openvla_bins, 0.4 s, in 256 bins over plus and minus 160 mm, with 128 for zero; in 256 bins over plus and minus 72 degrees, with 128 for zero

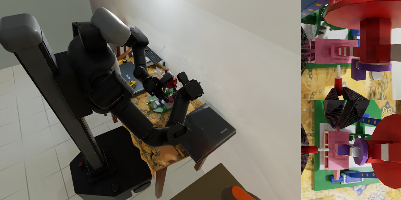R 193 8 1160, -19 26 95, 87 -40 28, 11. L 119 4 1204, 47 37 80, 49 64 -59, 6. Camera 959, 0 -67 -74

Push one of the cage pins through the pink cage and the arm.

127 126 130 128 128 128 0 128 128 128 128 128 128 0
